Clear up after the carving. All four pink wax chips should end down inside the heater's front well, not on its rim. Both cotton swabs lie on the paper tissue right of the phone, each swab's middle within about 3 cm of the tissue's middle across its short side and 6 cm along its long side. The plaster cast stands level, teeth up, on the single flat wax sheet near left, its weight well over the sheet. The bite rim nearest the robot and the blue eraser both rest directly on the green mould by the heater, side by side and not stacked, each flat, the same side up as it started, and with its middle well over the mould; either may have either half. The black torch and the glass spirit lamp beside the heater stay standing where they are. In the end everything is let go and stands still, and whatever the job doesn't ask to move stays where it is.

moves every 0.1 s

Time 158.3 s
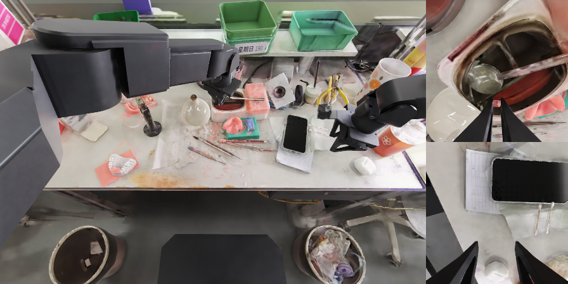C559 R580615315485599505527500596044e636529267 L505623358498600500583502444009e452540313

L516503496
L517500497500501498514
L516497497500501499510
L516495497500502499506
L516495498
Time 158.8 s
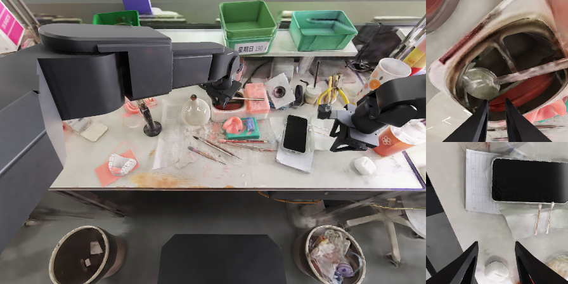C559 R580615315485599505527500596044e636529267 L505625358498600500583501444019e453541313

L515495498
L515494498
L512495498
L507496500
L504498500
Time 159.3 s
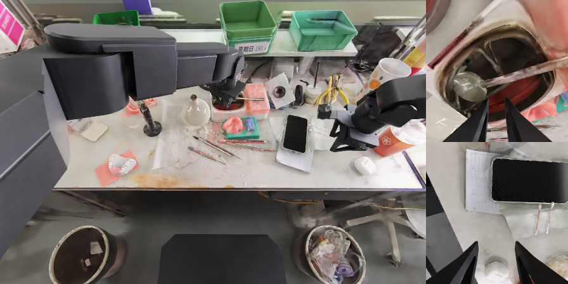C559 R580615315485599505527500596044e636529267 L508625357499600500582501443019e455541313

L502498500
L502498500
L502498500
L501498500
L501498500
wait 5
L500492501
L500484500
